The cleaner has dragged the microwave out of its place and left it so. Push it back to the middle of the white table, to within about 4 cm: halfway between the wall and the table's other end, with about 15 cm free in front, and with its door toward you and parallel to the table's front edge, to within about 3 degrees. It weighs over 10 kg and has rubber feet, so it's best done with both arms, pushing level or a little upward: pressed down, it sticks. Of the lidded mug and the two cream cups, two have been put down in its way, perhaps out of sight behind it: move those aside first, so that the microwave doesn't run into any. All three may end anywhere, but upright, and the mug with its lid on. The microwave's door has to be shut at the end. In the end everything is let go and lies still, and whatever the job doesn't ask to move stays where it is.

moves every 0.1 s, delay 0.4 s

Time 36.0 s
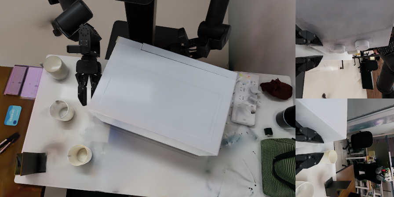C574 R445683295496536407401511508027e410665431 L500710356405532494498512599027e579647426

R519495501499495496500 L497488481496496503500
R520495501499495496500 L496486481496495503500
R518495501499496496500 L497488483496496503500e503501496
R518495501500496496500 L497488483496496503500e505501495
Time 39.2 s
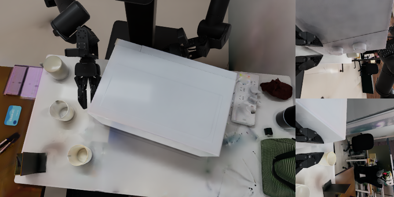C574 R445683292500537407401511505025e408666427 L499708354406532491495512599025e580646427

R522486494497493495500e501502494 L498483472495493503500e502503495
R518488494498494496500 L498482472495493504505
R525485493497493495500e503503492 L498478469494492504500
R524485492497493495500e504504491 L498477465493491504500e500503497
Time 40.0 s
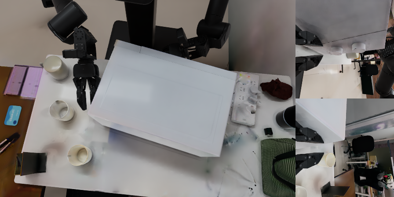C574 R446682291503537407401511502026e407666426 L498708354406532490493511599026e579646428

R521486492497493495500e502503491 L498479471495493503500e502501497
R519487493498494496500e502503491 L499475468494491504500
R536480487496489493500e504505484 L499476472494492504500
R519484489497495496500 L499472469493490505500
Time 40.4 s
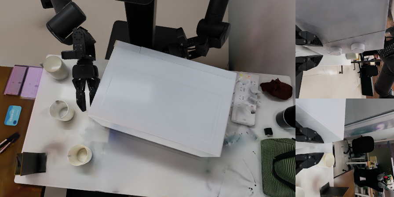C574 R446681290504537407401512501027e406666424 L498707352406532489492511599025e579645428

R526483489497493494500e503504487 L499475473494492504500e503499499
R525484490497493495500e502503488 L501475470493491504500
R520486490497495496500 L501479474494493504500
R527484488497493495500e504504485 L500468459492489505500
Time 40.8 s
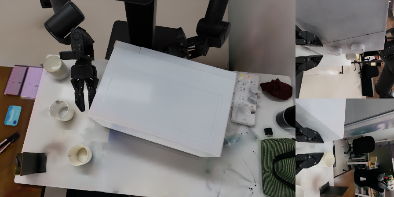C574 R445681289504538408401511500027e406666424 L498707352406532488491511599025e579645428

R521486491497494496500e502503489 L499477473494493503500e505499496
R520487491497494497500 L498479474494494503500e507500494
R521488495498493496500e500502493 L498476466493492504500e507501493
R525486494498492495500e501502491 L498480474494495503500
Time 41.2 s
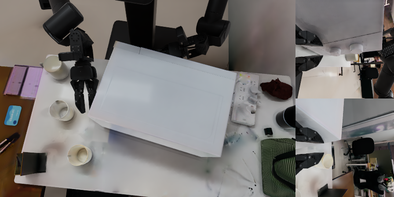C574 R445680288506537408401512498027e406666422 L498706351406532485488511599025e579644429

R520487495498494496500e501502492 L498476473494493504500
R520486494498495496500 L499478476494494504500e504500497
R521488498498494496500 L499481477494495504500e506500495
R519488498498494496500 L498478473494494504500e503503495
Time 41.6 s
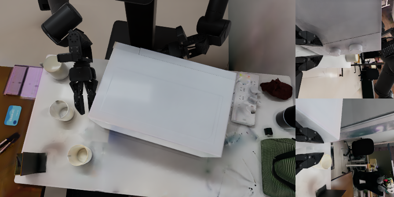C574 R445679286507537407401512497026e406667421 L498705351407532485488512599025e580643429

R521490500498493495500 L498482477495495503500
R519490499498494496500 L498482477495495504500
R521490500498494495500 L499479474495493504500
R520490499498494496500 L499482476495494504500
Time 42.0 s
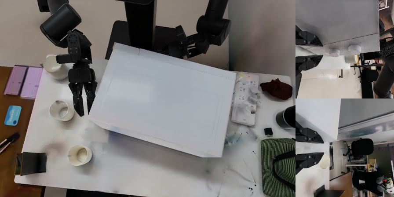C574 R445677285507537407401512497026e406667419 L498704350407532483486512598024e580643430

R519490499498494496500 L499482477495494503500e502502497
R520489498498494496500 L499482477495494503500e502502496
R520489498498495496500 L499482477495495503500
R520489498498495496500 L499483477495495503505
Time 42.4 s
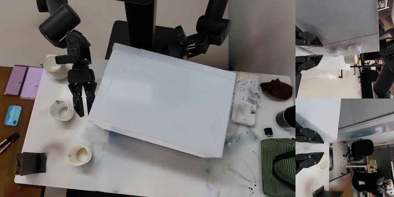C574 R445677284508537407401512496025e405667418 L498704350407532483486512598023e580643430

R520489498498495496500 L499483477495495503505
R525488498498494495500e503502494 L499483477495495503505
R521489498498495496500 L499482477495495503505
R519489503498494495500 L499480475494495504505e498505497
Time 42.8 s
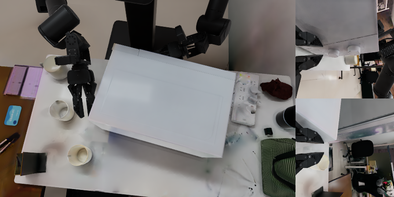C574 R445677283509537408401512495025e405667417 L497704349407532481485512598023e581643430

R517489503498495495500 L500482478495495503500
R500500500500500500500 L500500500500500500500
hold
R502499500 L500498498
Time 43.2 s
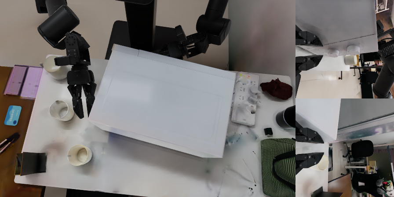C574 R445677283510537408401512494026e405667417 L497703349407532481484512598024e581643430

R503499500 L500497497
R503499500 L500497497
R503499501 L500498497
R503499501 L500498497
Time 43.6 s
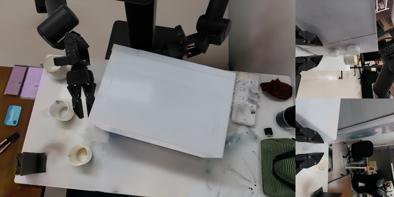C574 R445677283510537408401512494026e405667417 L497703349407532481485512598026e581642429

R503499501 L500498497
R502499501 L500498497
R502499500 L500498497
R502499500 L500498497
R502499501 L500498497
R500504502500501499500 L500503499499501500500
R497509503499502500500 L499508500499502500500
R495514503500504501500 L498511501500503500500
R493516504501504502500 L498511503500504500500
R491514504500505501500 L498510503500504500500
R491512504500504501500 L499508502500503500500
R498508502 L498503498
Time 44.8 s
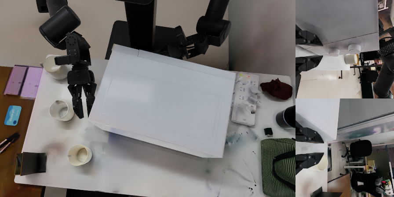C574 R445678283508535407401512496027e405667418 L497705349407531483486513598027e581643428

R502501499 L498499494
R507497499 L498494489499499500500
R508496499500499499500 L498488484498498501500
R508495499 L499486483497497502500
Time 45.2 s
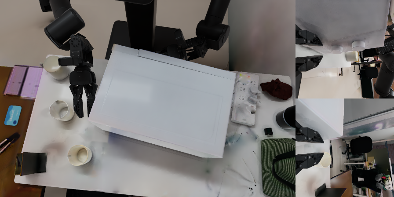C574 R444682284504535406401511500027e407667421 L496708350406531487490513599027e582646425

R512493499499497497500 L499484479496496503500
R517492499499496496500 L498481474495495503500
R519491499499496496500 L498479471494495504500
R523489500499494495500 L498477467493494504500
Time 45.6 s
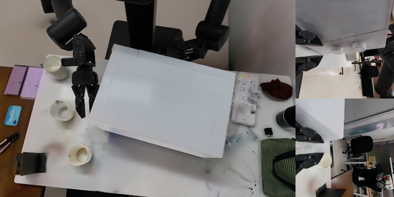C574 R445682284503536407401511501027e408668420 L496708350406532488491511599026e582646425

R526488500498494494500 L498472461492491505500e494507497
R529487502498492493500 L499473461493491505500
R526488500498493494500 L498474462493492505505
R526488499498493495500 L500473459492490505500e495506497
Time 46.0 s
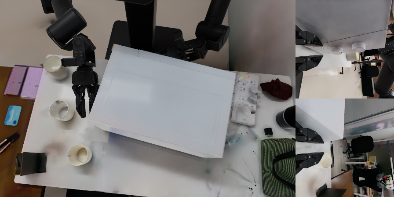C574 R445682284503537407401511501025e408668419 L496708349406532489492511599025e582646425

R526488498498493495500 L500476463493491505500
R530488497498492494500e498501491 L500472456491490505500e497506495
R534486496498491493500e498501488 L499473456491490504500e499506494
R535486494498491494500e499502487 L499477462493492504500
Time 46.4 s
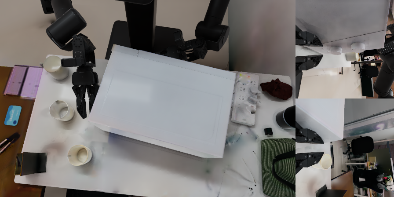C574 R446681283504537407401512500023e408668419 L496707349406532488491511599024e581647425

R533485491498491495500e499502485 L499474459492490504500e496506496
R529488492498492495500 L499476464492491504500e498505496
R532488497498491494500e500501492 L500473457491490503500e499505495
R527490496498492495500 L500476466493493503500
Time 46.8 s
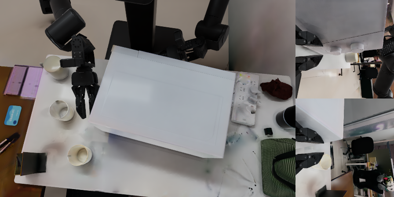C574 R446681283505537407401512500026e407668417 L495707348406531486489511599024e580646426

R531490499499491494500e500501493 L500475461493492503500e498506495
R531489498499491494500e499501491 L500475460492492503500e499506494
R534487496498491494500e500501488 L499479467493494503500
R532487493498491495500e501502486 L500474464492492503500e498505496
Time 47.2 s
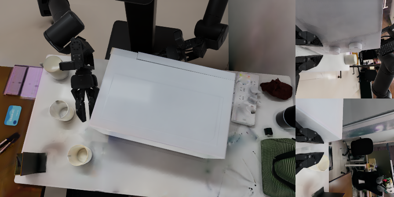C574 R446680280506536407401512498025e407668415 L495705347406530483486512598025e580646426

R532486492498491495500e501502485 L500476468493493503500
R532486490498492495500e502502482 L501472460492491503500e500504496
R527490491499493496500 L501474465493492503500e502503495
R500500500500500500500 L500500500500500500500
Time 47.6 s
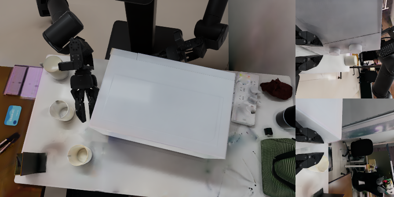C574 R447679280509536407401513496026e406668414 L495705347406530483486511598026e580646427

R500500500 L500500500500500500500
R498503505
R496503505
R495502503e497499503
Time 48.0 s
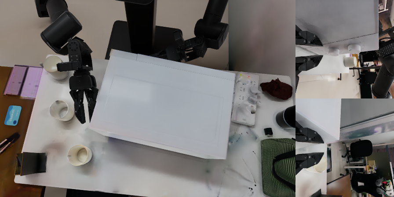C574 R447678279509535407401513495026e405668413 L495704345407530481484512598026e580646427

R495501500
R496501500
R496501500
R491507497500501502500 L497505504500501500500
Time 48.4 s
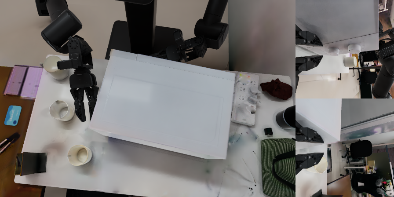C574 R447678280509535407401513495027e405667415 L495704345407530481484512598026e580646427

R487513495 L493510508500502499500
R491517493501500502500 L490513505500502499500
R495517491501501503500 L489512501500502499500
R501509493 L493507497
R505502497 L497502495
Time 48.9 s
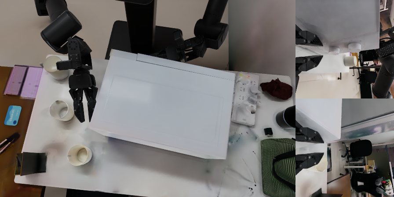C574 R445679279509535407401512496027e405667414 L495705346407531482485512598027e580646427

R508498499500499499500 L499498491499499501500
R512497500500498498500 L499494485498497501500
R513496500500497497500 L500492483497497501500
R512496500500497498500 L500490481497496502500
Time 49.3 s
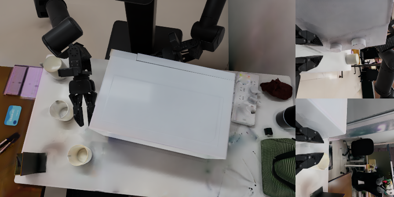C574 R444684276507536407401510496027e405667413 L491709347406532484488512599027e578649425

R513495500500497498500 L500488479496496502500
R516495500500497497500 L500487477496495502500
R516495500499497497500 L500486476496495502500e502503495
R517494500499496496500 L501484475495494503500
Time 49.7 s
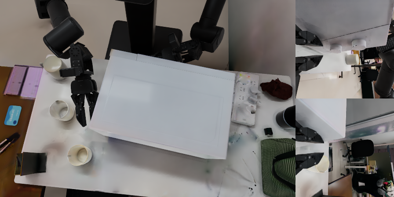C574 R446684276509536407401511495027e405668412 L491709346406532484487512598026e578649425

R518494501499496496500 L502486478496494502500
R516494501499496497500 L501486479496495502500
R516494501499496497500 L501486479495495502500
R516494501499496497500 L502486479495495502500
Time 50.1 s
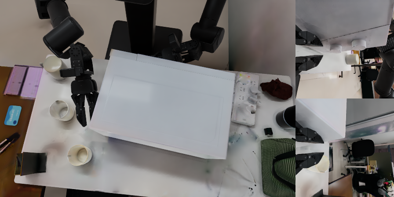C574 R446684276508537407401511495026e406668412 L491709346406532485488512599024e578649424

R516494501499496497500 L502486479495495502500
R516494501499496497500 L501486479495496502500
R516494501499496497500 L501486479495496502500
R516494501499496497500 L502486479495496502500
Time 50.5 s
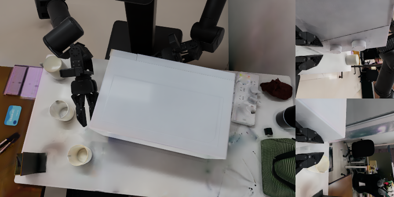C574 R446684276509537407401511495025e406668412 L491709346407532484487512598023e578649424

R519495503499496496500 L502487475495495503500
R522494504499495496500 L502486472494494503500
R524494505499495496500 L502486468494493503500
R526494506499495495500 L503484463493491504500e497508493
R527494504499494495500 L502484466494492503500
R526494502500494496500 L502483466495493502505
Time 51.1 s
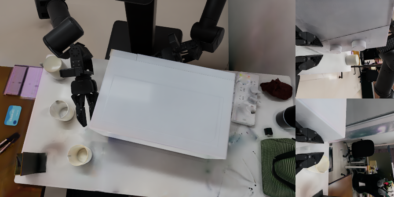C574 R447684276509537407401511495025e405668412 L491709346406531484487512598023e578649424

R527494501500493496500 L501483465495492502506
R527494500499493495500 L502481465494492503507
R529494500499492494500 L502477460493490503505e498505495
R526494500500493495500 L502479464494491502500e500504494
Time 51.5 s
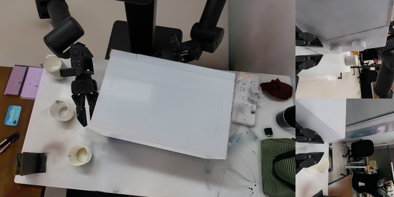C574 R447683276509536407401511495024e406668412 L491709345406530483486512598021e578649424

R528493501500492495500 L502470444490487504500e498507493
R525493499499493495500 L501474456492491504500e497507493
R532491498499491494500e501501491 L500477461493492503500
R534490496499491494500e501501489 L501472458492491503500e498505495
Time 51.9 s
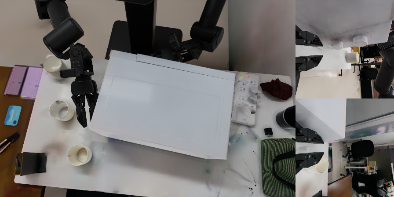C574 R447683276509536407401511494024e405668411 L491709345407532482485511598026e578649425

R536489494499491494500e503502486 L501474462493491503500e500503495
R500500500500500500500 L500500500500500500500
R500500500500500500500 L500500500
R494500501 L500497494
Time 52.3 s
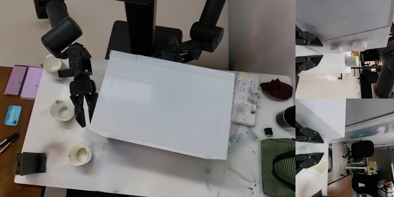C574 R446683276510536407401512493027e405667412 L491709345407531482485510598024e578649425

R493501501
R498501500
hold
R497504499 L500499502
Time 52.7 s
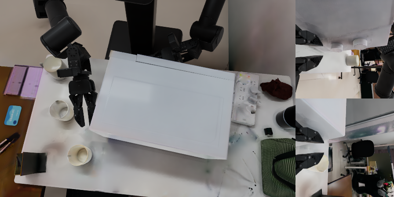C574 R444683276509537407401511495027e404667412 L491710346407532482485510598027e578649425

R496507498 L501499505499501500500
R502511497 L500501502498502499500
R507511496499500500500 L500502498
R510506497 L499501495
R507502498 L499501496
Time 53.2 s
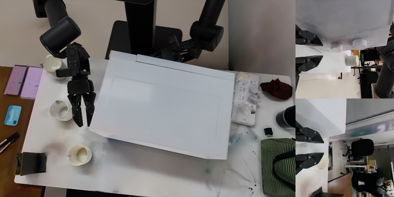C574 R443684276508536407401510496027e404667412 L491709346407531482485511598027e578649425

R509497498500499498500 L500497491499499500500
R512495499500498498500 L500494485498498501500
R513494500500497498500 L500491482497497502500
R514493500499497497500 L500490480497496502500
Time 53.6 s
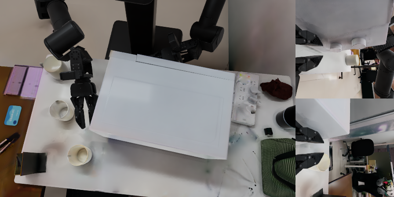C574 R445687275508536407401510495027e405668412 L490709346407532483486512598027e578649425

R517492500499497497500 L500488478496495502500
R519491499498496496500 L501486475496494503500
R519490499498496496500 L501487476496494502500e502503495
R520490500498496496500 L502484474495493503500
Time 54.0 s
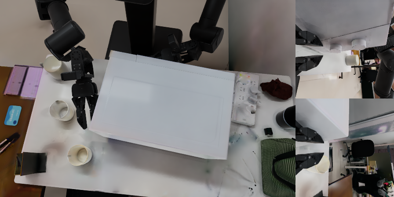C574 R446686275509536407401511495027e406668411 L490709345407532484487512598026e578650424

R521490501498495496500 L502486477496494503500
R519490501498496496500 L502486478496495502500
R518491501499496496500 L504486476496493503500
R518491501499496496500 L503488479496494502500
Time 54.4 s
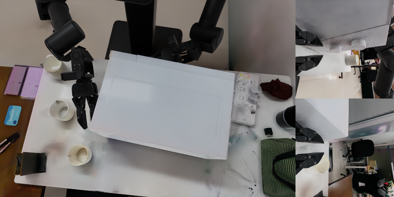C574 R446686275509536407401511495026e406668411 L490709345407532483487512598024e578650424

R518490501498496496500 L503488479495495502500
R518490501498496496500 L503488479495495502500e502503494
R518491501498496496500 L503488479495495502500
R518491501498496497500 L503488479496496502500
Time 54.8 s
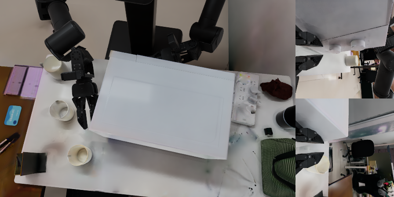C574 R447686275509536407401511495025e406668411 L490708345407531483486512598023e578649425

R518491501498496497500 L503488479496496502500
R518491501499496496500 L503488480496495502500
R518491501499496496500 L503488479496495502500
R519489501498496496500 L503486477495495502500
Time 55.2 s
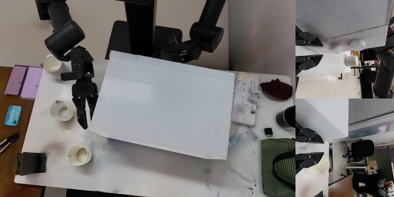C574 R447686275509536407401512495025e406668411 L490708345407531482485512598023e578649424

R520486500497496496500 L502483474495494502500
R521484500497496496500 L502479472495494503500
R522482500497496496500 L502476470494494503505
R522481498497495496500 L502475467493492504500
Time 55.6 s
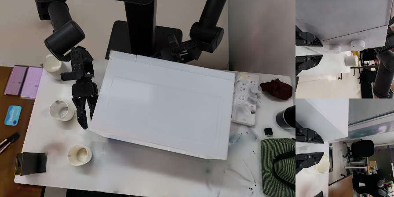C574 R447686275509536407401512495025e406668411 L490708345407531482485512598023e578649424

R522481496497495495500 L502478469493492503500
R522481496497495495500 L502480470493493503505e501503495
R522482496497495495500 L501482470494494503505e502504493
R522483495497495496500 L501483471494494503506
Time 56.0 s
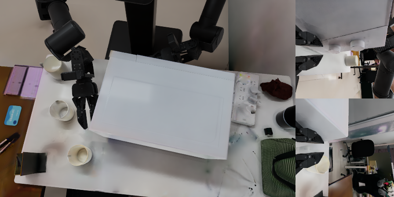C574 R447686274509536407401511495025e406668411 L490708345407532483485511598023e578649425

R522483495497495496500 L501484471494494503506
R521484495497495495500 L501484471494494503506
R527481493497493495500e499500488 L501482463493492503500e498507493
R523483493498494496500e498499488 L501485468494493502500e500506492
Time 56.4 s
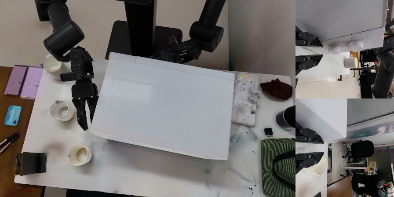C574 R447684273510536407401511494024e406668410 L490707343407531480483512598022e578649425

R530480492497493494500e499500485 L500483461493493503500e497509490
R523482492497494496500 L499485466494494502500
R532479493497492494500e501500486 L501484462494492503500e497508492
R522481493497494496500 L501485469495493502500e500505493
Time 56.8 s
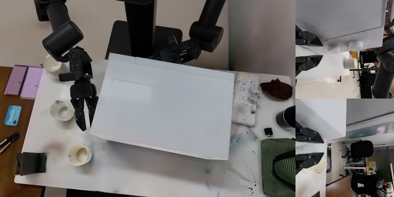C574 R447683272510535407401511493026e406668409 L490707343407530479482512598025e578649425

R525480495497494495500e499499490 L503484462494491502500e501506491
R521483494497495496500 L502484465494493502500e500507492
R530478491497493494500e500500485 L501486469495494502500
R525477490497494495500e498499484 L502483467494492502500e499505494
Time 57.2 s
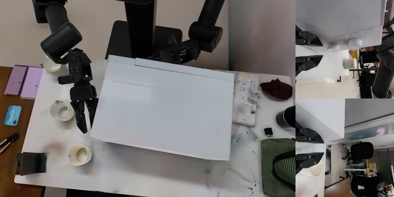C574 R448682270512536407401512491026e405668406 L489706342407530479482512598025e578649425

R522480490497495497500 L503484470494493502500e501503495
R522483496497494496500 L503485474495494501500
R520484496498495496500 L504485471494493502500
R520484496498495496500 L504487474495493502500e502503494
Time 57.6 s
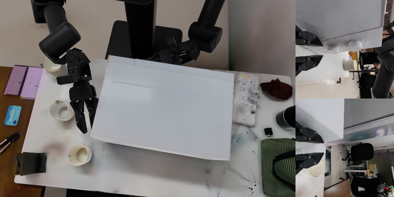C574 R448680268514535407401512490026e404667405 L488706340408530476479512597023e578650424

R525480494497494495500e502500488 L504488472495493501500e503503493
R527479493497493495500e502500487 L505486462494491501500e503505491
R522482492498494496500 L504487471495494501500
R536474488497491494500e505500480 L505485470495492502500e499504496
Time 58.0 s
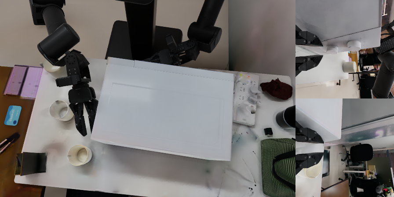C574 R448680268514535408401512489026e404667403 L488705340407529476479513597026e577650424

R522477490496495496500 L504488473495493501500e501503495
R523479492497494496500e501499486 L505485465494492501500e501505493
R527478490497493495500e502499484 L504485469495493501500e500505493
R528476488497493495500e503499481 L503486471495494501500
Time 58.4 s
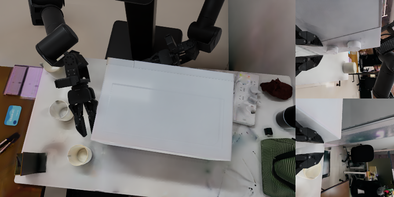C574 R449679267516536408402512488027e403667402 L488705339408529475478513597025e578650424

R523476489497495496500 L504484469495493502500e500504495
R530476488497493495500e505500481 L504483464494491502500e500505494
R522478490497494496500 L503485471495493501500
R529477491497493495500e502499484 L504483464494492501500e499506494
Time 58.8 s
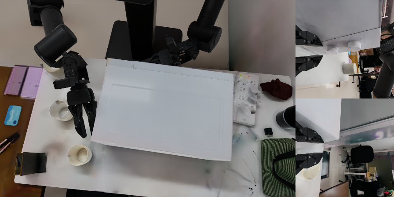C574 R448678266517536408402512487027e403666400 L488705339408530474477513596026e578649425

R522480492497495496500 L502485472495494501500e501505493
R529479492497493495500e502499485 L504482462493493501500e501507490
R521482494498495496500e499498488 L502484472494495501500
R521484499498495496500 L503481471493494502500e501504494
